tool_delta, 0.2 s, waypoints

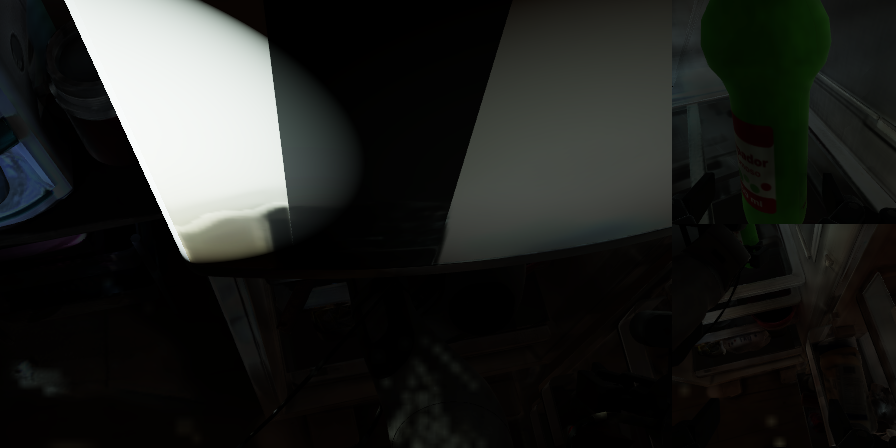R 306 835 190, 3 88 48, 100 0 -6, 89. L 228 1018 563, 21 47 86, 97 0 -24, 89. Camera 1091, 0 92 39, 100 0 0

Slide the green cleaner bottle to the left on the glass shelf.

L501502515500499500500
